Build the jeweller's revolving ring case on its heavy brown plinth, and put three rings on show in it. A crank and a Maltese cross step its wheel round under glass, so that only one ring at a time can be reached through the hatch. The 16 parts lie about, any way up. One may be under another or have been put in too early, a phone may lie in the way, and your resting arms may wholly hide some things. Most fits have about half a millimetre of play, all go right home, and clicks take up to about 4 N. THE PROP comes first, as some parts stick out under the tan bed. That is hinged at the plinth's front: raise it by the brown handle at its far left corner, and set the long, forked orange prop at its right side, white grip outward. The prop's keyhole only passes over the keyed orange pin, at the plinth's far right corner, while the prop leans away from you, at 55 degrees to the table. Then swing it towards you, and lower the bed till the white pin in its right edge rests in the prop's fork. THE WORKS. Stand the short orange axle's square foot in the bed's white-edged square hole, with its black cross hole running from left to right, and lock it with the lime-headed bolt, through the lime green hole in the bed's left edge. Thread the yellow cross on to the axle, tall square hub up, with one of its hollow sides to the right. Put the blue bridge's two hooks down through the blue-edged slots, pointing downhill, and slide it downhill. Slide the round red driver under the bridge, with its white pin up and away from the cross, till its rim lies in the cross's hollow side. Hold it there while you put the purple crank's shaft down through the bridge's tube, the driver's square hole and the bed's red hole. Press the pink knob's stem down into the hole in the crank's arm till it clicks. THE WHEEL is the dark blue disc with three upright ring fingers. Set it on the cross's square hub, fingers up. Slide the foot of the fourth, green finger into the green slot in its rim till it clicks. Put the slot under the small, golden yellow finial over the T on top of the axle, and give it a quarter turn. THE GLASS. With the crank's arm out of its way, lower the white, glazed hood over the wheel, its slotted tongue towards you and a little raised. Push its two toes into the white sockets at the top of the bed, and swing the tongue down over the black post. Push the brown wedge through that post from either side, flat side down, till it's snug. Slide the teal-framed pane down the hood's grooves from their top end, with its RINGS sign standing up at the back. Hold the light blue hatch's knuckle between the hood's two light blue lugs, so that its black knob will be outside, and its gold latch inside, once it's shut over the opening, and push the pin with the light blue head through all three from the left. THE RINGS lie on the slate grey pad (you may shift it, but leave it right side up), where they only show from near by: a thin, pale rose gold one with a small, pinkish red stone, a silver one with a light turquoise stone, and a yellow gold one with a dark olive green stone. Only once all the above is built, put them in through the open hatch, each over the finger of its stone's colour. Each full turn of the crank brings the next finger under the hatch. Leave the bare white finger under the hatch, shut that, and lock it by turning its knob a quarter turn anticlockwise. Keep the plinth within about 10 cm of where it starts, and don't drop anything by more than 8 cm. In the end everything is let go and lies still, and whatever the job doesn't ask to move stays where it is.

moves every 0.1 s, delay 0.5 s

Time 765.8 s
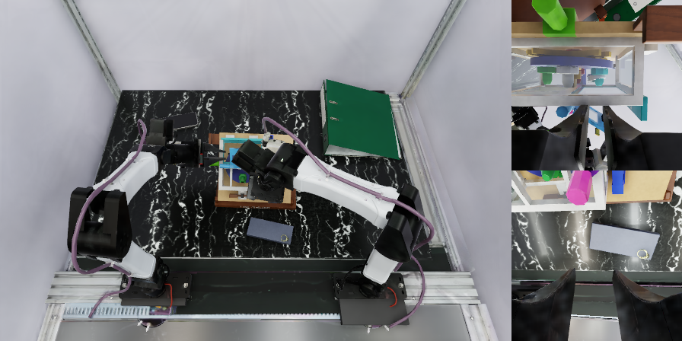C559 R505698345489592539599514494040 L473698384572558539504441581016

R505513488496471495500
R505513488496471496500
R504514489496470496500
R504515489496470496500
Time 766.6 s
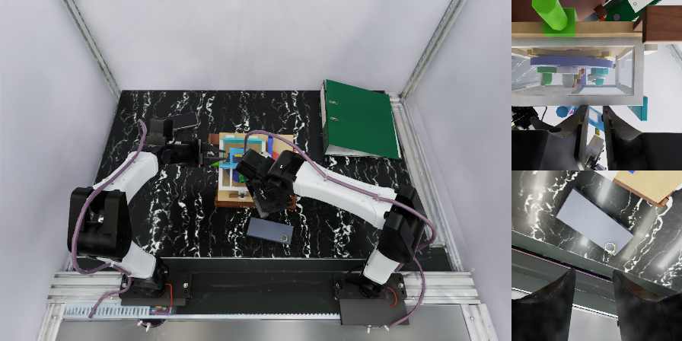C559 R511705338488596525590500544040 L473698384572558539504441581016

R507529489494471495500
R507531489494472495500
R503524492495479497500
R502523493495482497500
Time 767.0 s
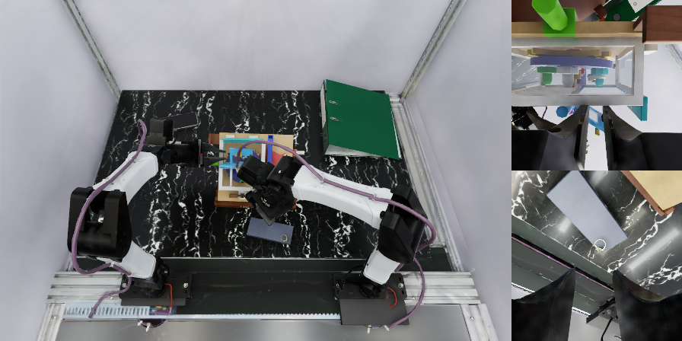C559 R514710336488598518575497566040 L473698384572558539504441581016

R502523494495485497500
R503525493495487496500
R504525492494489495500
R502520493495491496500
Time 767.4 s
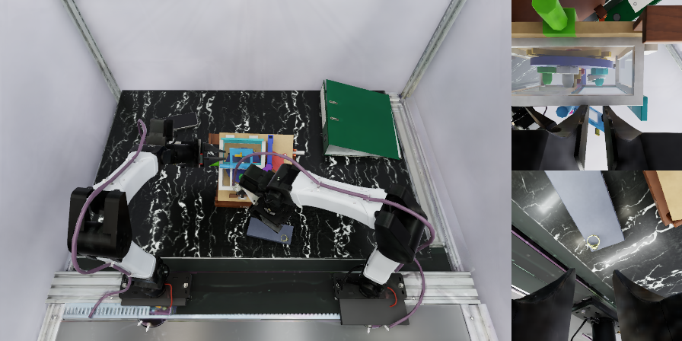C559 R517717334490599511556496583040 L473698384572558539504441581016

R501517494495493497500
R501516494496495497500
R502516494495496497500
R502518493495496497500
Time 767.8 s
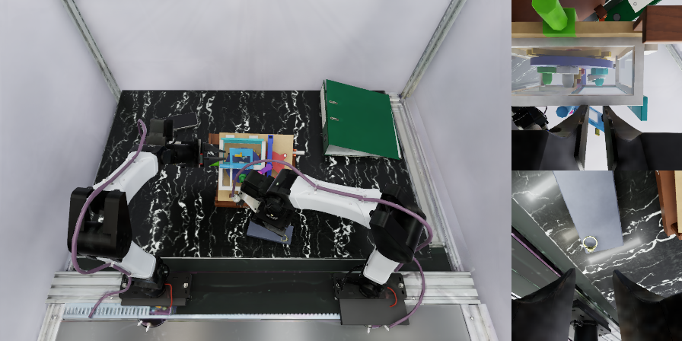C559 R519722333491599509544496590040 L473698384572558539504441581016

R503517493495496497500
R502515494496497497500
R501511494496498498500
R499509495496499498500
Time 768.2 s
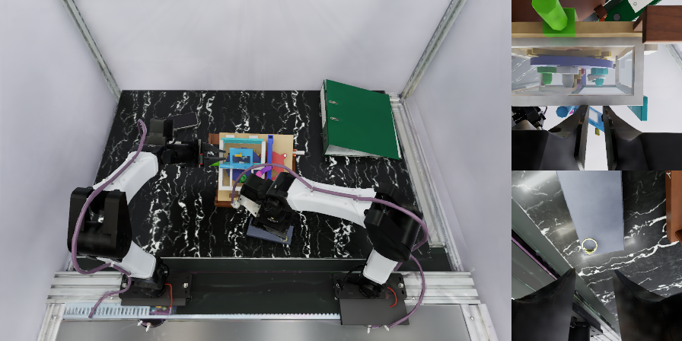C559 R520725333493599507538496592040 L473698384572558539504441581016

R500509495496500498500
R500509494496500498500
R500508494496500498500
R500507495496500498500
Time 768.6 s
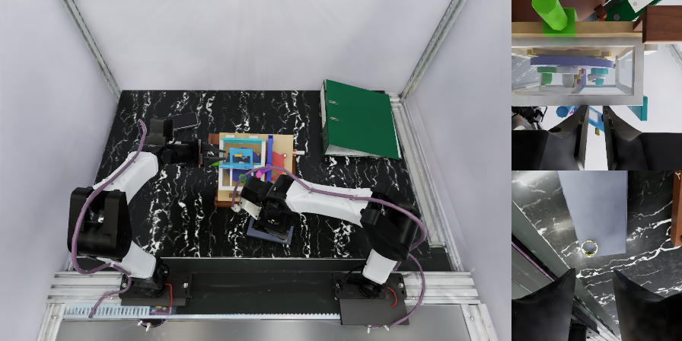C559 R521727332494600506535496594040 L473698384572558539504441581016

R500504496497500499500
R500501498
hold
hold
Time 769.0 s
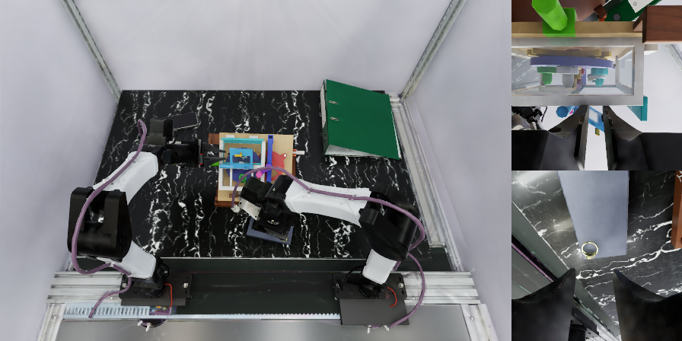C559 R521728332495600505535497594040 L473698384572558539504441581016

hold
hold
R501500500500500500494
R501502500500500500494
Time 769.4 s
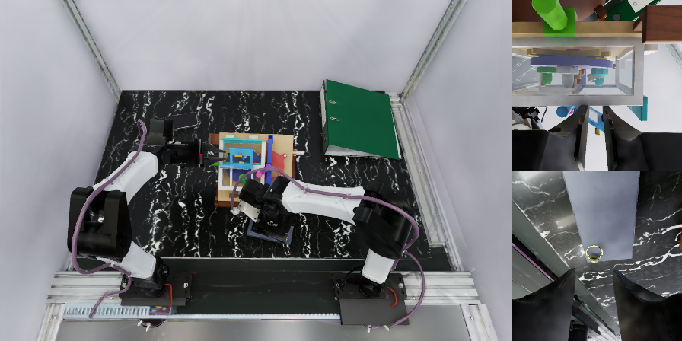C559 R520730331496600503534499594040 L473698384572558539504441581016

R500505500
R500509500
R500512500
R500514501
R499512501500501500500
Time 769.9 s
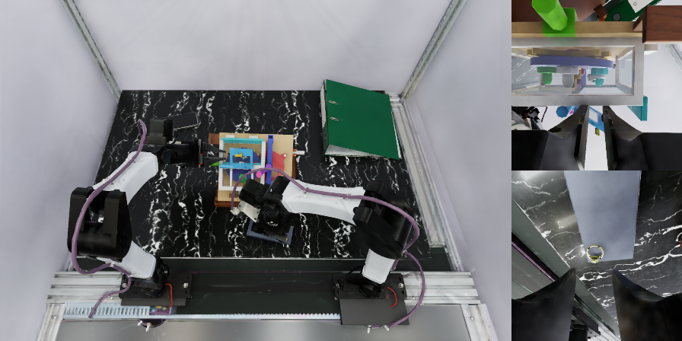C559 R520730331496600502534499594037 L473698384572558539504441581016

R498510502
R498510501
R499509501
R499509500
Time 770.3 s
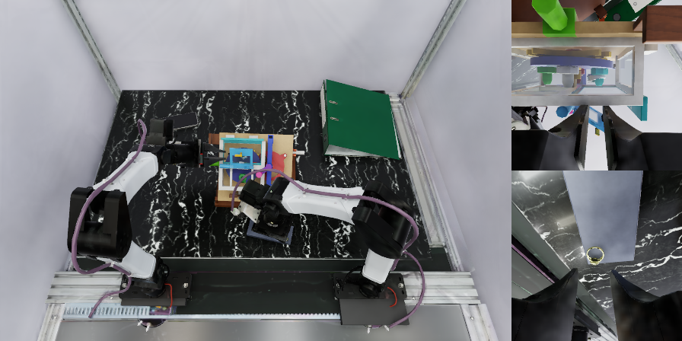C559 R521731331496600502534499594035 L473698384572558539504441581016

R499507501
R499507501
R499507501
R500507500
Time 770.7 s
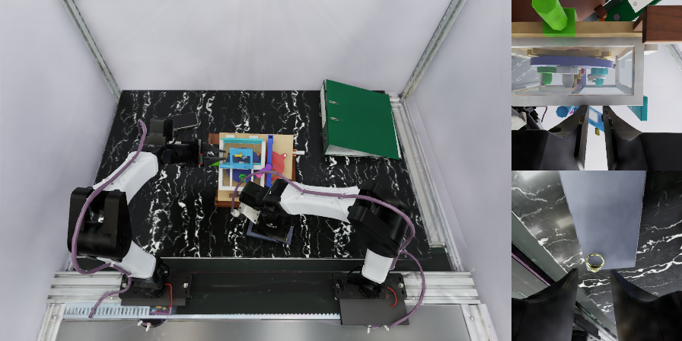C559 R520734331496600502534500594035 L473698384572558539504441581016

R500506500
R500505500
R500504500
R500504500
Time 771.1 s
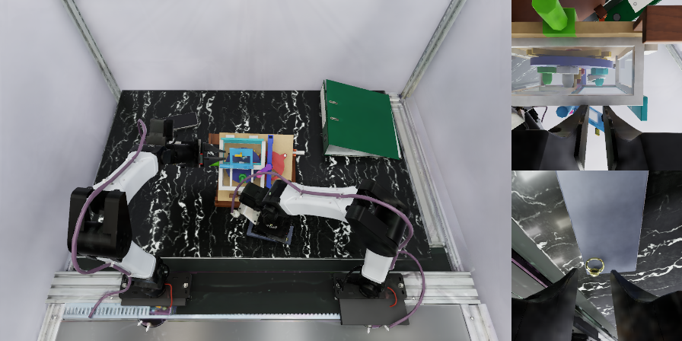C559 R520735331496600502534499594035 L473698384572558539504441581016

R500503500
hold
hold
hold
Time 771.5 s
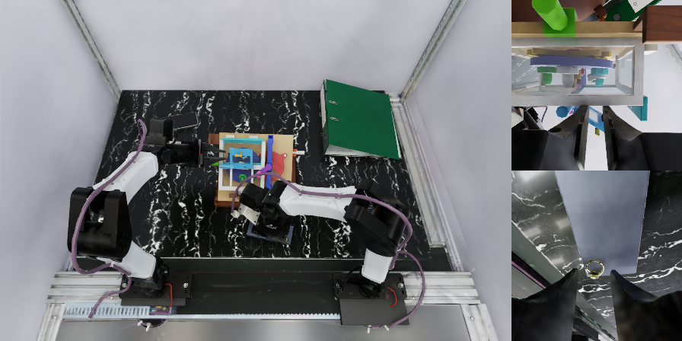C559 R520736331496600502534499594035 L473698384572558539504441581016

hold
hold
R500500499
R500501499
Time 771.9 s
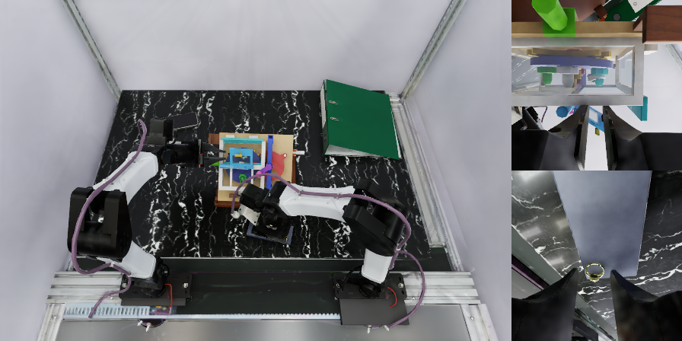C559 R520736331496600502534499594035 L473698384572558539504441581016

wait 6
R500501500
R500502500
hold
hold
hold
R500501500
hold
R500500500
hold
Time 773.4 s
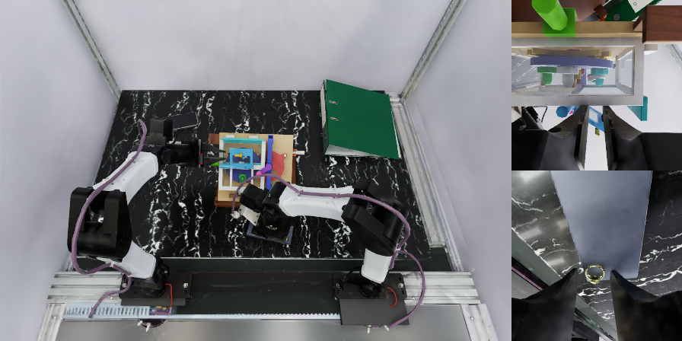C559 R520737331496600502535500594035 L473698384572558539504441581016

hold
hold
hold
hold
hold
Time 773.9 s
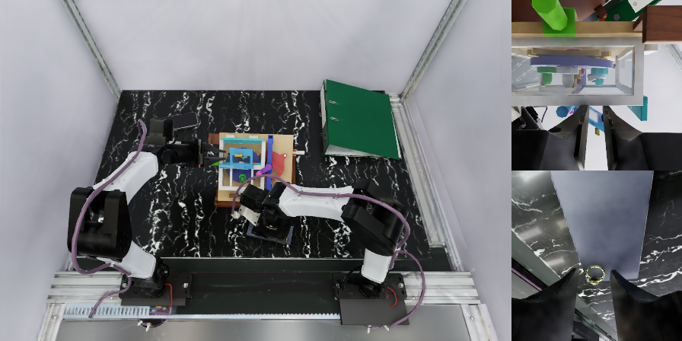C559 R520738331496600502535500594035 L473698384572558539504441581016

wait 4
R499499500500499499480
R499499500500499500480
R499499500500499500485
R499499500500499500495
R499499500500500500495
R499499500500499500495
R500496500500500500505
R500493500
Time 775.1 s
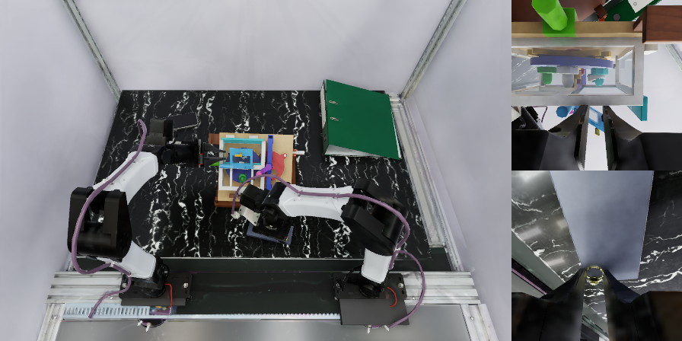C559 R520738331496600502535500594020 L473698384572558539504441581016

R501488500
R502483500
R502479499
R503476499
R503480499
R503484499
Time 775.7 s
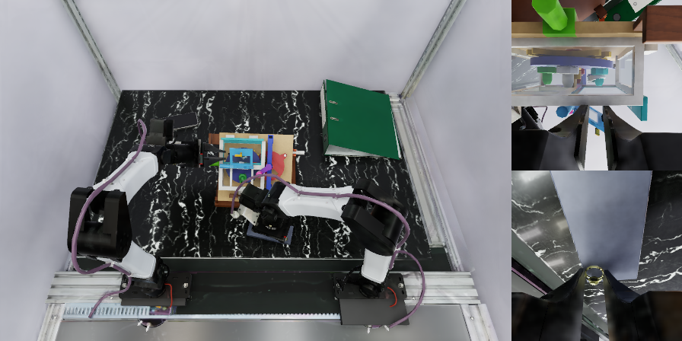C559 R520737331495600502535499594020 L473698384572558539504441581016

R503488499
R503491499
R501491500
R500492501
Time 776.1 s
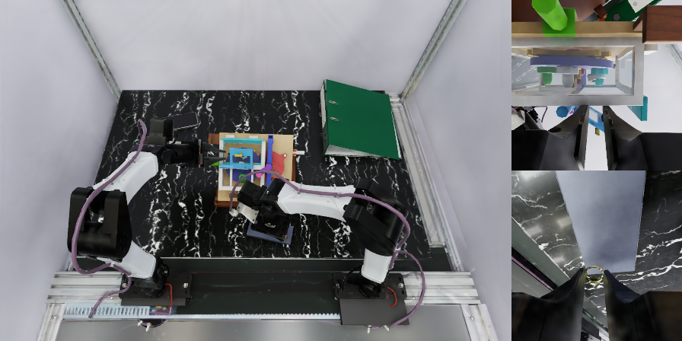C559 R519733331497600502535500594020 L473698384572558539504441581016

R500495501
hold
hold
hold
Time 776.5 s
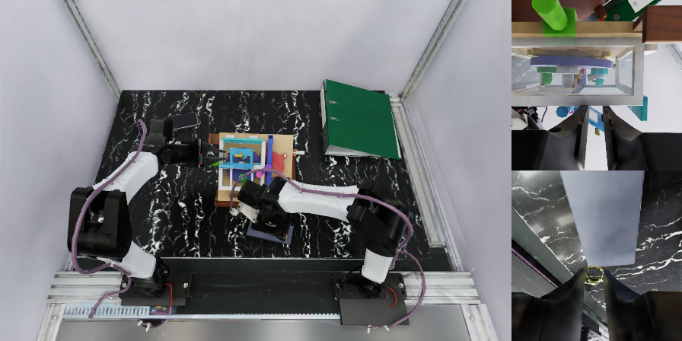C559 R520732331497600501535500594020 L473698384572558539504441581016

hold
R489491505503502502500
R478481511506504505500
R465469520509510509500
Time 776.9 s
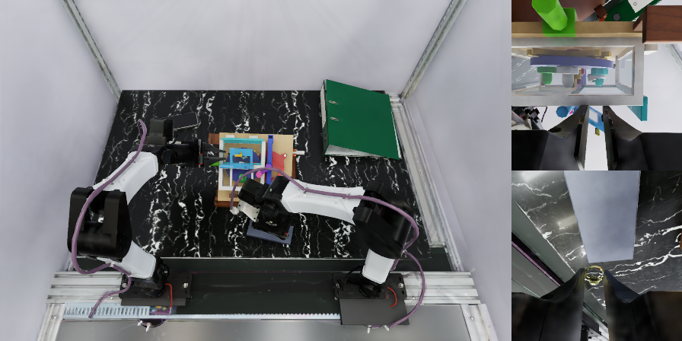C559 R520730331495600502535499594020 L473698384572558539504441581016

R459464526512515510500
R464467527512520509500
R470473527512523507500
R477482525510525505500
R481487525510527504500
R482489525510527505500
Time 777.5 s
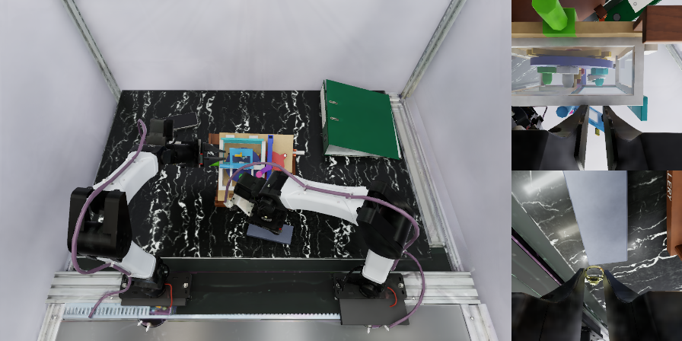C559 R513723334488599507538498592020 L473698384572558539504441581016

R483489526510528506500
R484491527511528506500
R484492528511529506500
R486495528511529507500
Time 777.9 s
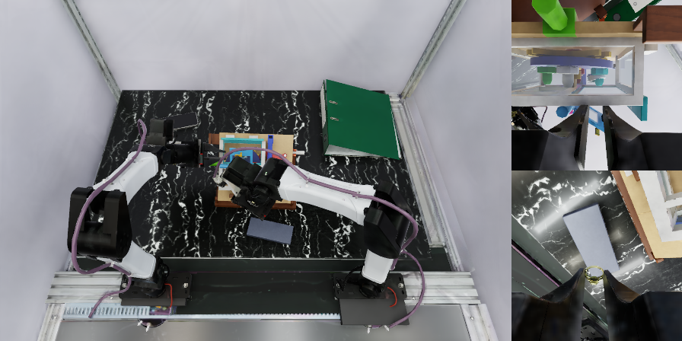C559 R502711341479595522555493583020 L473698384572558539504441581016

R487496528511529507500
R488497528512529508500
R487496530513529508500
R487497530513529509500
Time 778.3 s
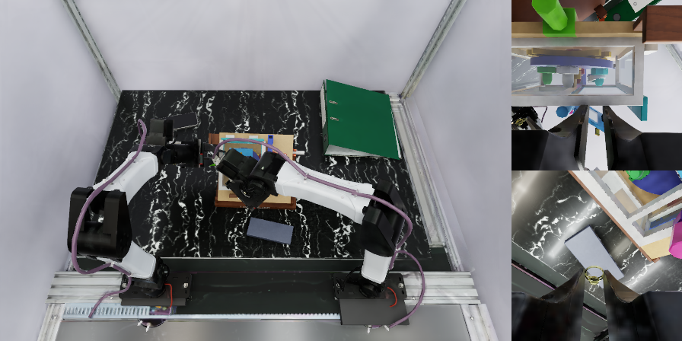C559 R497705347479591535574491567020 L473698384572558539504441581016

R487498530514529510500
R488500530515529510500
R489501528516527509500
R489501525514521508500
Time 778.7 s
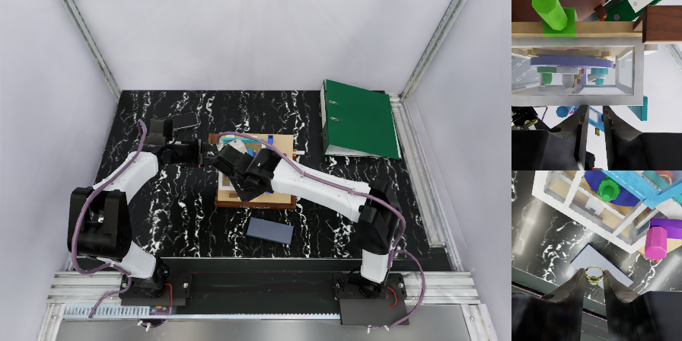C559 R495702352483587547588492547020 L473698384572558539504441581016

R491502523515520507500
R492501523515520507500
R493503521514518506500
R493507517514515503500
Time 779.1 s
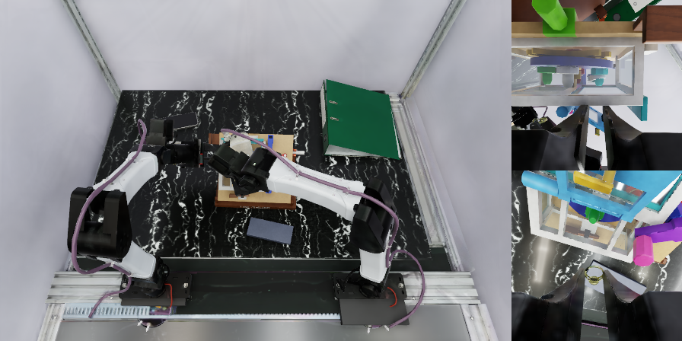C559 R493701357490581557597495524020 L473698384572558539504441581016

R494509515514512501500
R495511512514510499500
R497511511512508499500
R499511511509507498500
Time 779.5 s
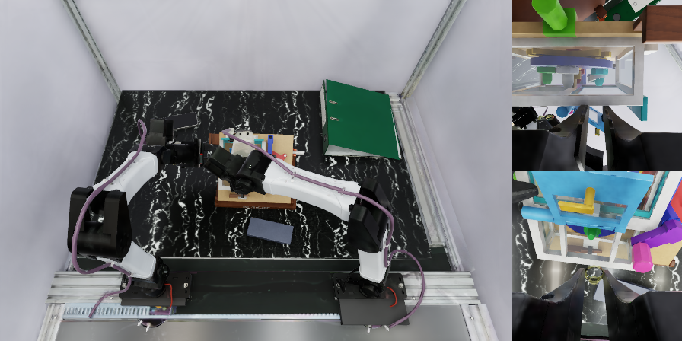C559 R492701360495575566600500507020 L473698384572558539504441581016

R501511511507505498500
R500510510506504498500
R500509509505504499500
R500509509505504498500
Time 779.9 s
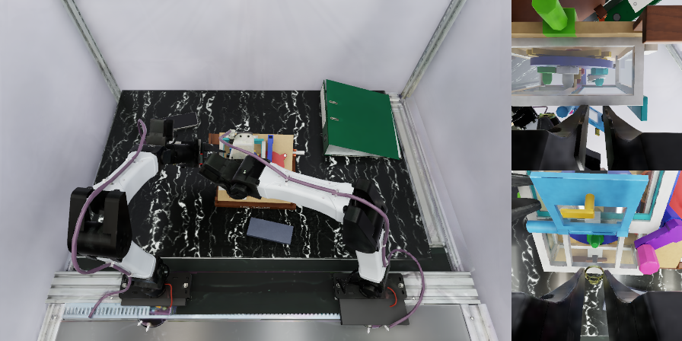C559 R490701362499569572600502499020 L473698384572558539504441581016

R501509507504503498500
R501507505502502498500
R501503503
R500498502
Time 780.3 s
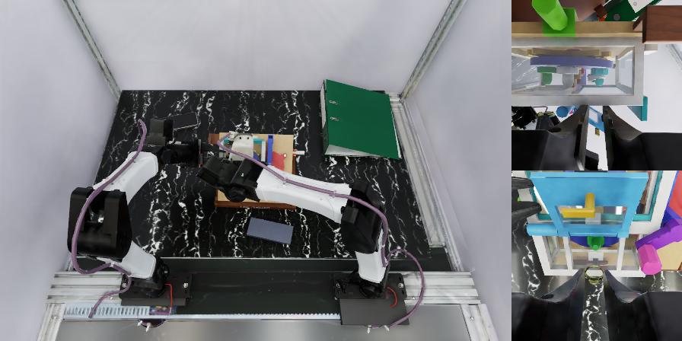C559 R490702362501567574600502497020 L473698384572558539504441581016

R499497500
R499498499
R499498499
R499498500
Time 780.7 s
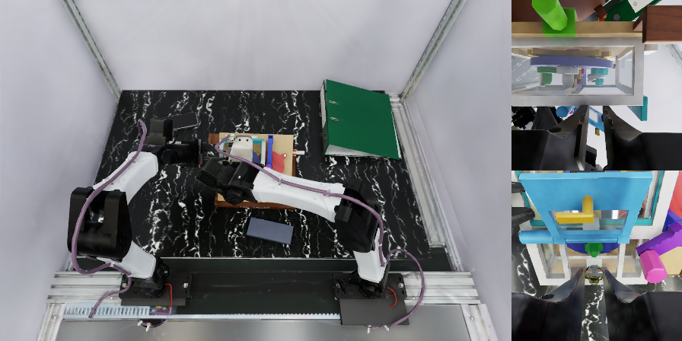C559 R490705364505565576600500494020 L473698384572558539504441581016

R499498499
R499498499
R499498499
hold
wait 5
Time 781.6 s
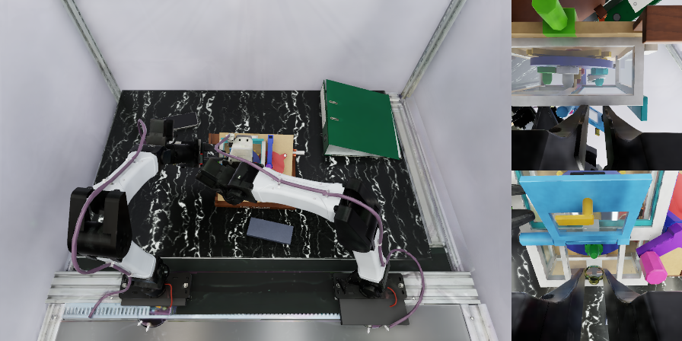C559 R490704364505564577600500494020 L473698384572558539504441581016

R501501500
R500501501
R500501502
R500502502
R499504503
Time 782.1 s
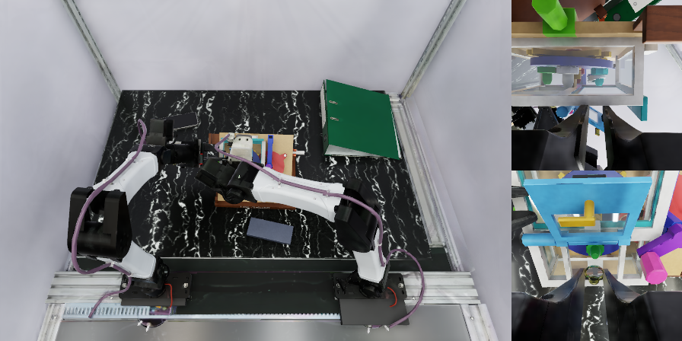C559 R490704364504564577600500494020 L473698384572558539504441581016

R499507505
R499509506
R499511508500500501500
R500513510
R501515511
R503516510
R503516509
R502515508
R502514507
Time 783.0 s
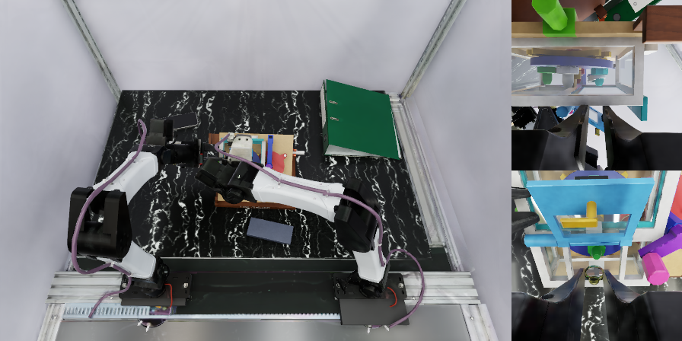C559 R489704365504564577600501494020 L473698384572558539504441581016

R502512507
R503512506
R503511505
R503511504
